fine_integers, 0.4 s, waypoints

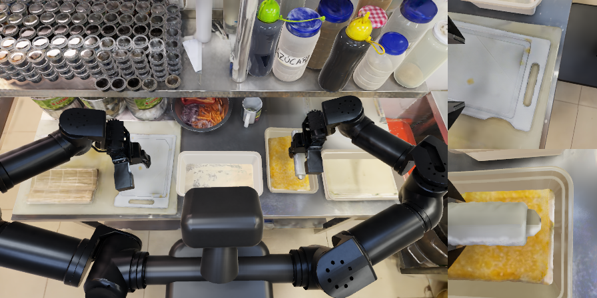R 395 -297 114, 1 0 -100, 3 100 0, 39. L 330 278 174, 0 0 -100, -18 98 0, 66. Camera -16 3 1067, 41 -2 -91, -1 -100 2
39530,-29670,11390,503,31317,44,3916,32978,27795,17354,-2761,31292,-37,6603

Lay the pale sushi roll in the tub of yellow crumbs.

39409,-29797,6425,537,31398,-9,3632,32972,27783,17358,-2733,31292,-34,6676
